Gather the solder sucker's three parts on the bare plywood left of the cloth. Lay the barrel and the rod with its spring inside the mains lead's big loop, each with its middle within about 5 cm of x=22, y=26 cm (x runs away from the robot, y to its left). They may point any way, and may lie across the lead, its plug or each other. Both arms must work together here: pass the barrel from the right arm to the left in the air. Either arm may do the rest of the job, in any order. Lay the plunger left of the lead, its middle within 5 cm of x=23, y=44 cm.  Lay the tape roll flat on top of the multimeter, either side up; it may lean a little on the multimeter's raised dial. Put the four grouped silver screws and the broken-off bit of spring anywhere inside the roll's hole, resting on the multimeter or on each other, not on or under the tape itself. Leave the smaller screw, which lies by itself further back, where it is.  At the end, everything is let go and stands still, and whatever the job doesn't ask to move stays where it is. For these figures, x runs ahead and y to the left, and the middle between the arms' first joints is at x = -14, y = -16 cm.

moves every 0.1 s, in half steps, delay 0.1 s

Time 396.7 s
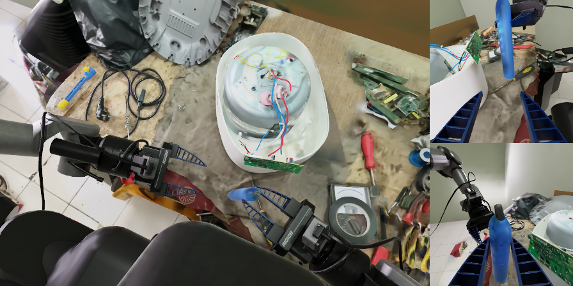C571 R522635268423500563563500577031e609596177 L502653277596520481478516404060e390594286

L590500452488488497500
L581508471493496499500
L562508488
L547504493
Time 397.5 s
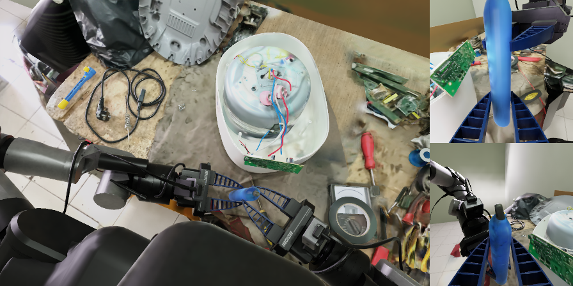C571 R522635268423500563563500577031e609596177 L522654270597517485483511402028e393616286

L498504501501500502474
L499504498500500500474
L499504498500500500474
hold
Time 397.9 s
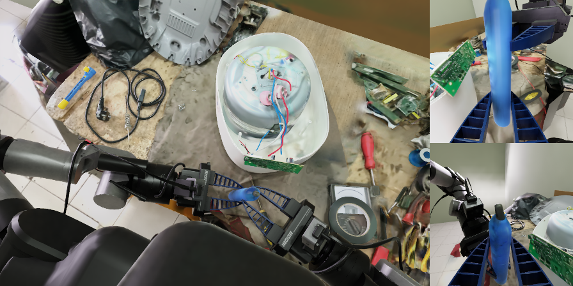C571 R522635268423500563563500577031e609596177 L522654270597517486484511402028e393616286

hold
hold
hold
R500500500500500500525
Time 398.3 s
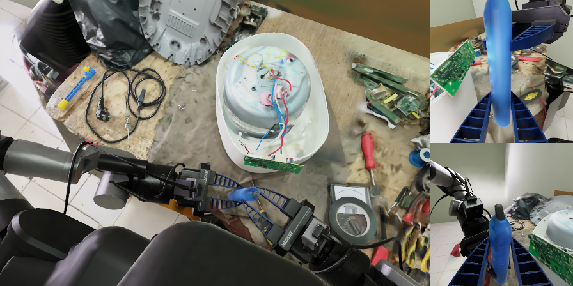C571 R522635268423500563563500577031e609596177 L522654270597517486484511402028e393616285

R500500500500500500525
R500500500500500500521
L502496504
L501496502
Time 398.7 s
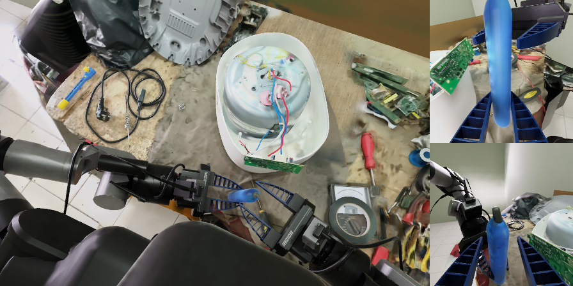C571 R523635268423500564564500577054e609596177 L522655270597518485483511402028e393616286

L501496502
hold
R519500483 L476494506
R539500465 L452490510
R574518450490498487500 L422500536508510499490
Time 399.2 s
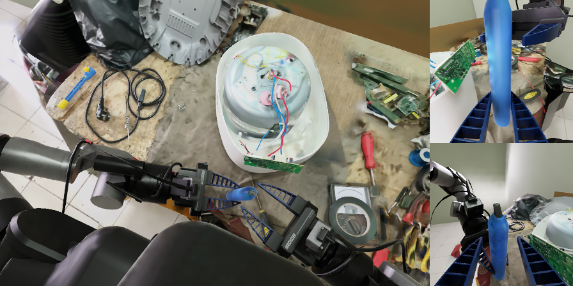C571 R526634265422499563563499578054e608589177 L517654271598517486484510402028e392610287

R597532438482494477500 L405506558512516493490
R601546447473490462500 L394520587522524490490
R596554460469488453500 L397526599524528490490
R598550470470484450500 L403528608527528497490
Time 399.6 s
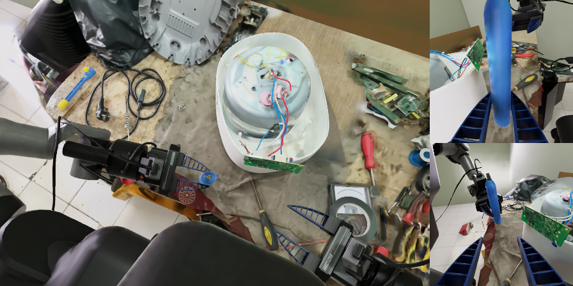C571 R544642254421528555557500582054e604569177 L498655286595511471469523408028e392597289

R606548474470484450500 L406528604528528505490e515516513
R625542481474490455500e478446534 L407524602533528516490e515508513
R639538483476494460500e490466537 L407524603538526523490
R649536486479498468500 L421518593540524531490
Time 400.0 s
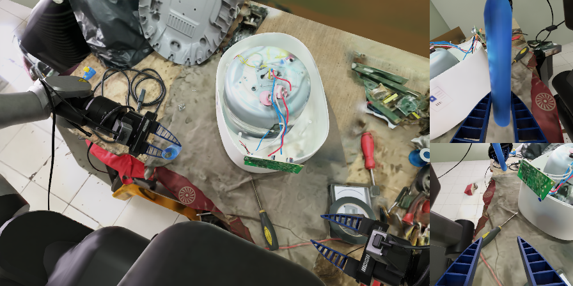C571 R568651249431561539549500587054e600558181 L477661305585528456448538423028e396597292

R650526494487500475500 L432516584539522535490
R651524496489502479500 L436512578540522537490
R649524496489502479500 L435512576540522537490
R634520498492502482500 L438512573540522537490
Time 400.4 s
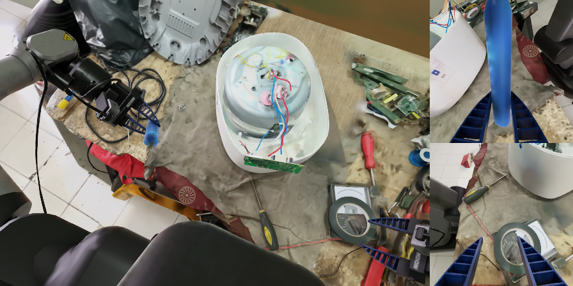C571 R598657247442576531548501588054e603562186 L463665321565562456426539445028e400592296

R622516499493504483500 L438512573538522538490
R593518492490502487500 L437512571537522536490
R563520490490502491500 L438510573537522536490e511486506
R526510491 L436512574538522538490
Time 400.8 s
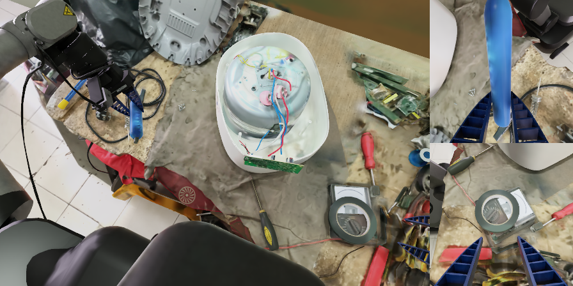C571 R616659247449581529549499587054e606566192 L448669335538587468409528468028e403588298

R508504494 L440510574539522535490
R499500498 L437512575539522535490
L430512576538520538490
L443536560530516528490
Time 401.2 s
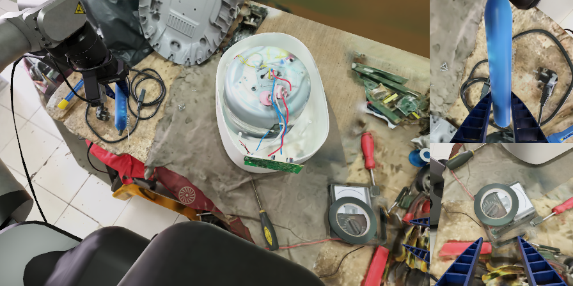C571 R617659247450582528549500587054e606566194 L435672351509599491401508488028e405587299

L460558544521512519490
L475572517509506511490
L491572500
L496556495
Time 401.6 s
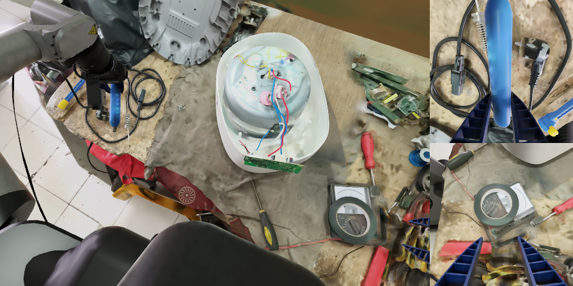C571 R617659246450582528549500587054e606566194 L430683357501600501400501494028e406589300

L496540495
L497520499
L497508499
L496502500
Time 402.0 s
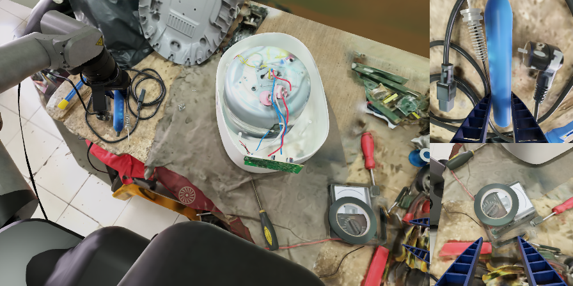C571 R617659246450582528549500587054e606566194 L430688357500600500400500494028e407592301

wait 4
L497502499498500501514
L498500501498500501513
L502500499500500500511
hold
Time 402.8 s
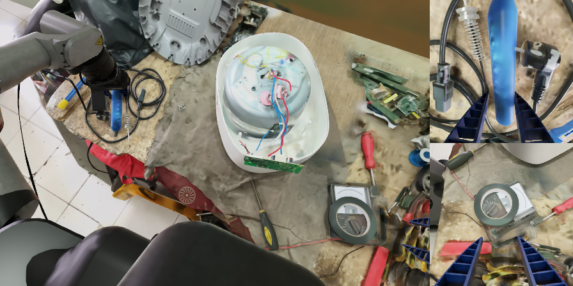C571 R617659246450582528549500587054e606566194 L430689357500600500400500494039e407592301

hold
hold
hold
L500476500
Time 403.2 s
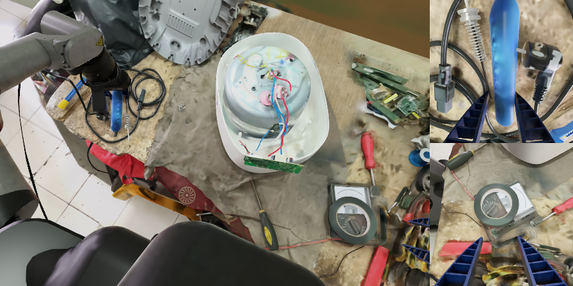C571 R617659246450582528549500587054e606566194 L429689357500600500400500494039e407591301

L500452500
L522442501498480494495
L545446498493462490495
L557468495493454488491
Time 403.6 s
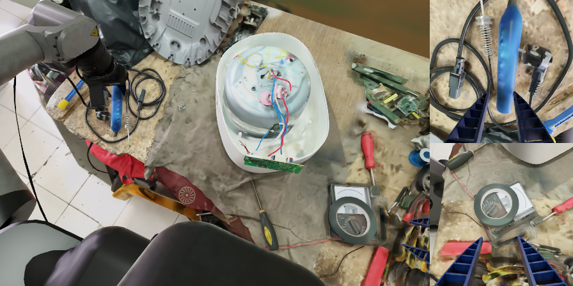C571 R617659246450582528549500587054e606566194 L434679355504600496403503474034e407589300

L561490495492450486493
L560502492490448487483
L559502494492448486486
L560504492492448486492
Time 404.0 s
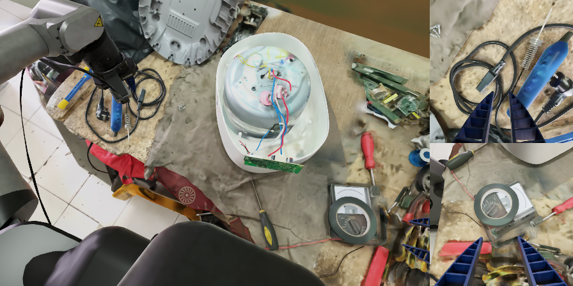C571 R617659246450582528549500587054e606566194 L445678354515599494421508439016e409589301

L561504489490448487500
L560506487490450487500
L558506488490448487500e493514499
L555506487488448488500e489514496
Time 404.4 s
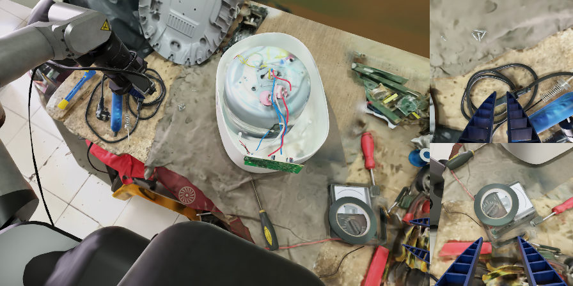C571 R617659246450582528549500587054e606566194 L456679352525597494448509415016e408589301

L555504491489448485500
L557502491492448486500
L554504490490448487500
L552504488490450487500
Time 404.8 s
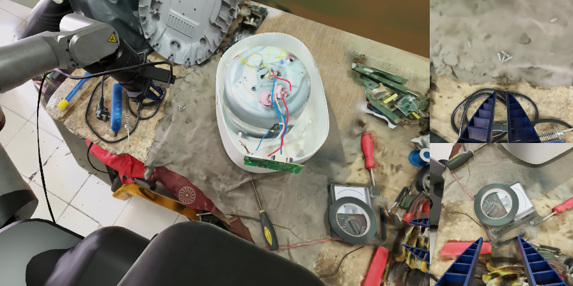C571 R617659246450582528549500587054e606566194 L467680350536593500486505401016e407590301

L552502490490448487500
L540516491494464492500
L528528494498480494500
L515522494498492496500
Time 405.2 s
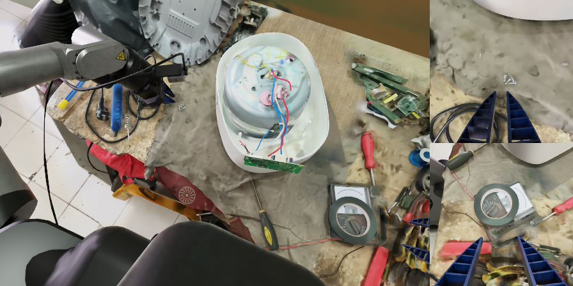C571 R617659246450582528549500587054e606566194 L475683350542591507515501401016e407590300

L506510493
hold
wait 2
L518508501500512500500
L532516504500524500500
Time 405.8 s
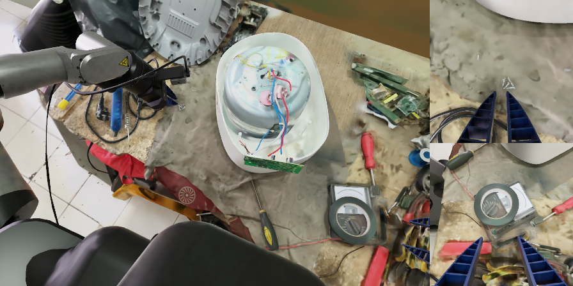C571 R617659246450582528549500587054e606566194 L476684349542591505512500401016e409592302

L537520504500524500500
L528520503500518500500
L515518500498510501500
L504518500
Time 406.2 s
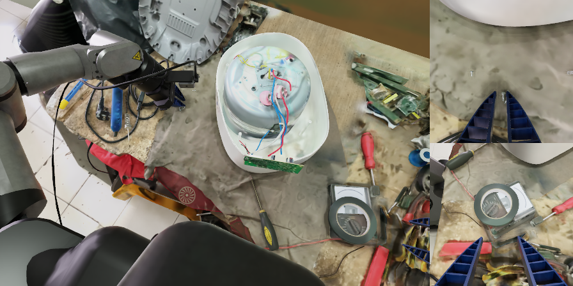C571 R617659246450582528549500587054e606566194 L482688350542591499498500400016e414596304

L501512497
L502508495
L499508494
L498506494
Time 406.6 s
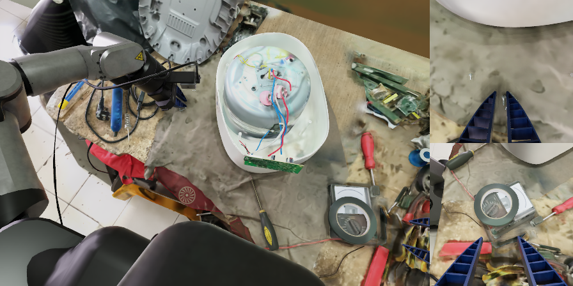C571 R617659246450582528549500587054e606566194 L482689350543590499498500400016e415597305

L498506494498500501485
L498506494498500501485
L496506495500500500495
L496506495500500500495
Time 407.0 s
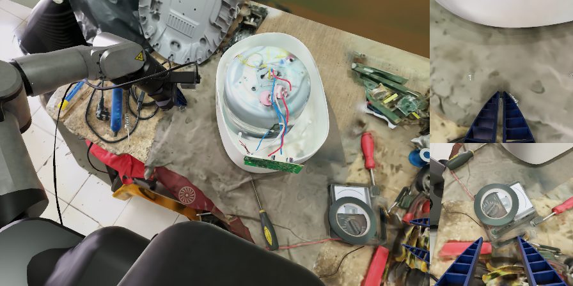C571 R617659246450582528549500587054e606566194 L483689350543590500498500400006e415597305

L496506495498500501495
L496494495
L494480496
L488470498
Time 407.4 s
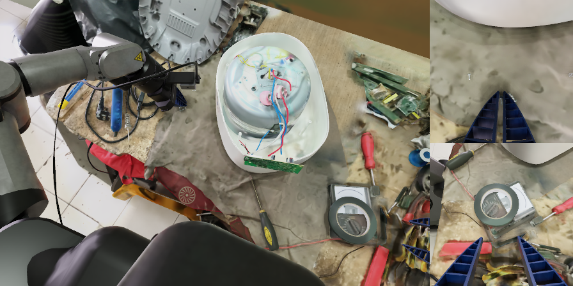C571 R617659246450582528549500587054e606566194 L482689349542591498498499400006e414597304

L485464506
L492476506
L500486504
L503492503
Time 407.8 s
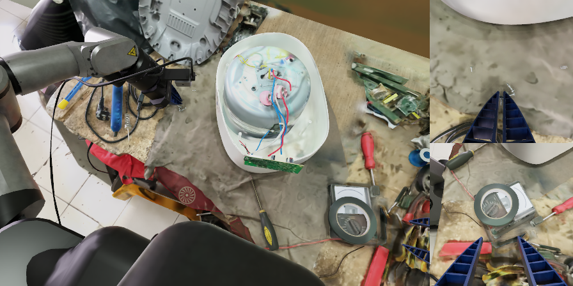C571 R617659246450582528549500587054e606566194 L479685349542591498498499400006e412594303

L503492503
L503492503
L503492503
L502496504
hold
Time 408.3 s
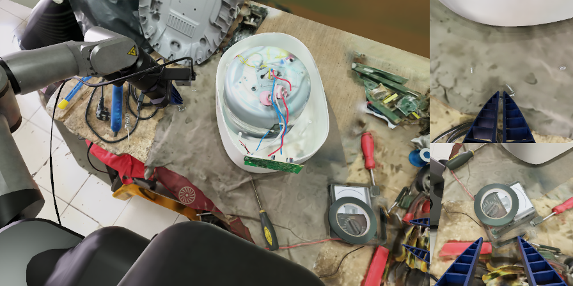C571 R617659246450582528549500587054e606566194 L480684349542591499498499400006e412594303

hold
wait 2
L499498478501504502495
L499498457503508501495
L494498422503512503495
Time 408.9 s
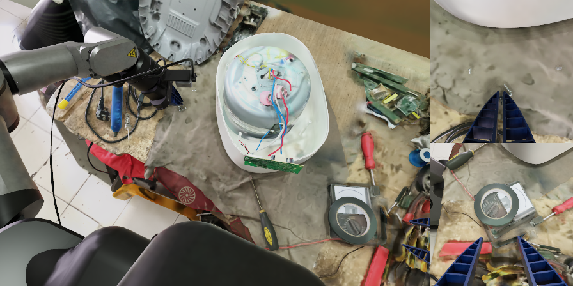C571 R617659246450582528549500587054e606566194 L480683345542591498496500400006e409592302

L492498397502514504495
L495496373504518505495
L498496364504520505495
L513494359503524503495e470490476
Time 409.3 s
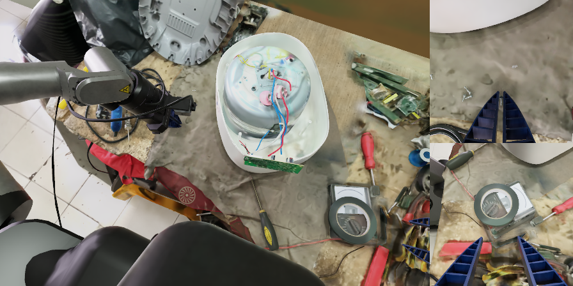C571 R617659246450582528549500587054e606566194 L479683322539592496484503401006e403587297

L525494363503524503495e486502489
L542494371504522505495
L552496379504522505495
L559494405503520501495
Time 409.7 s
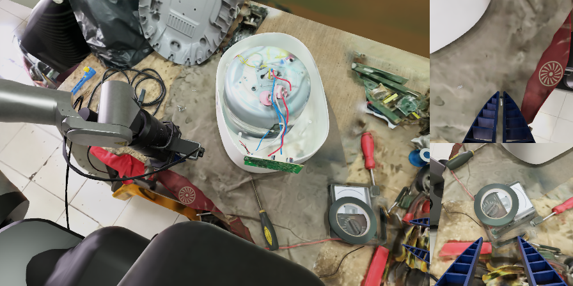C571 R617659246450582528549500587054e606566194 L487682296535593494471505405006e403588298

L550496428503516501495
L548496444503512501495
L549496446503512501495e554538529
L569492437502512499495e578552534
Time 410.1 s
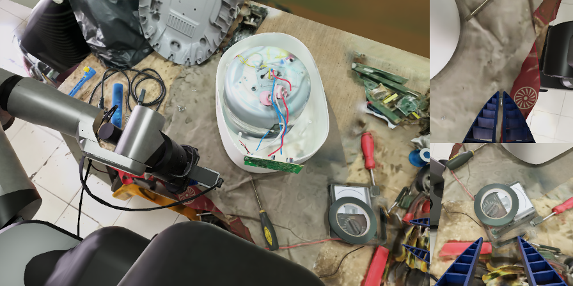C571 R617659246450582528549500587054e606566194 L496681284533594493462507408006e416593304

L590492422500510496495
L610490417500508489495
L617486423501504487495
L625484432501496482495
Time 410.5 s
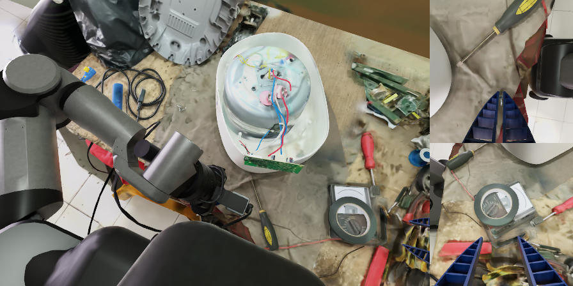C571 R617659246450582528549500587054e606566194 L517679269538592492460509409006e436604309

L629484440499492478495e615568485
L631484445499490477495e604570474
L632484447496486476495
L633484460494486472495
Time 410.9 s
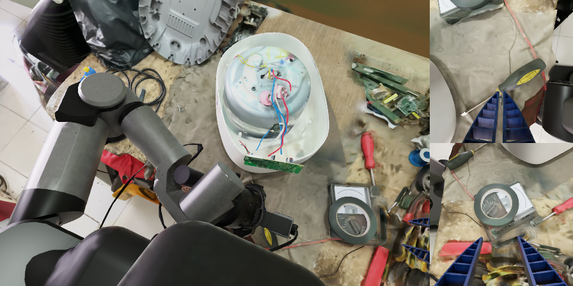C571 R617659246450582528549500587054e606566194 L547675258556583496471515405006e460616305

L635488470493488468495
L637492489492488462495
L635496500492490457495
L630502518490490456495e508584448
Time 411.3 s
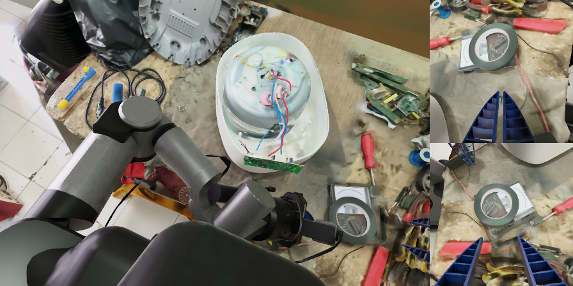C571 R617659246450582528549500587054e606566194 L573671257575566498482518403006e469626297

L626504524489492455495e507588440
L599520522492492466495
L573536512493494479495
L545536502496498491495
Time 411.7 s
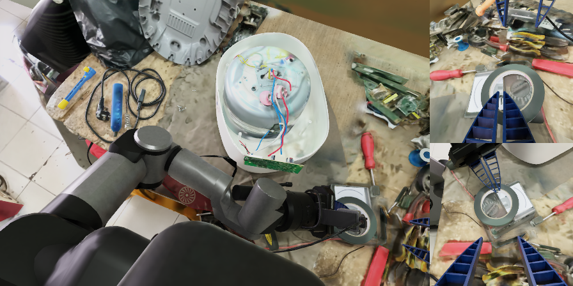C571 R617659246450582528549500587054e606566194 L595675261590544499491516402006e472638288

L522536499
L509520496e503516481
L501512493e499514487
L500502496
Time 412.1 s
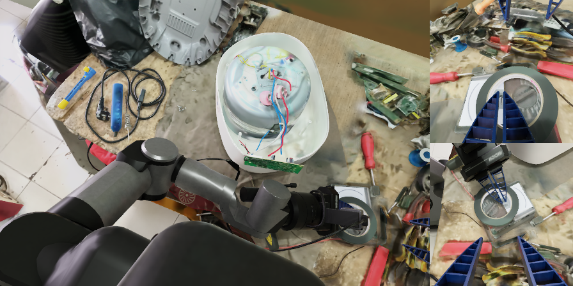C571 R617659246450582528549500587054e606566194 L597678261590544499491516402006e473641284

hold
hold
L501500497498500501514
L501500497498500501506
hold
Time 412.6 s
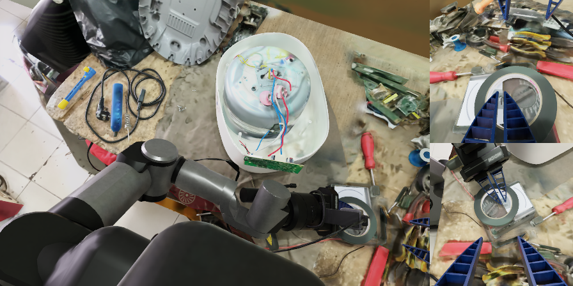C571 R617659246450582528549500587054e606566194 L597678261590544499491515402014e473642284

hold
hold
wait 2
L484480498
L469460498
